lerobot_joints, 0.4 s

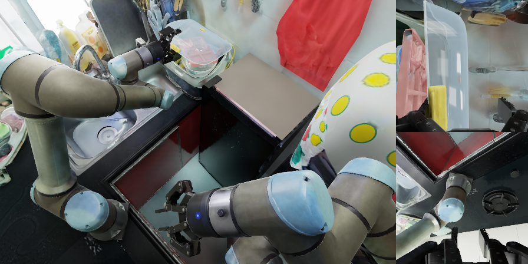R joints 137 -145 117 -96 -63 -50, -43 26 460, -1 67 -74, -96 -21 -17, 32. L joints 68 -61 110 -220 -110 94, 689 71 318, 74 -66 -14, 10 -9 99, 87. Camera -107 -45 970, 48 2 -88, 6 -100 1
{"right_j1.pos": 137.3, "right_j2.pos": -144.8, "right_j3.pos": 117.5, "right_j4.pos": -96.2, "right_j5.pos": -62.8, "right_j6.pos": -49.6, "right_grip.pos": 36, "left_j1.pos": 68.0, "left_j2.pos": -61.5, "left_j3.pos": 109.7, "left_j4.pos": -220.0, "left_j5.pos": -109.7, "left_j6.pos": 93.6, "left_grip.pos": 99}

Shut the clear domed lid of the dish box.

{"right_j1.pos": 137.3, "right_j2.pos": -144.8, "right_j3.pos": 117.5, "right_j4.pos": -96.2, "right_j5.pos": -62.8, "right_j6.pos": -49.6, "right_grip.pos": 36, "left_j1.pos": 68.4, "left_j2.pos": -58.1, "left_j3.pos": 110.9, "left_j4.pos": -225.5, "left_j5.pos": -110.3, "left_j6.pos": 93.3, "left_grip.pos": 99}
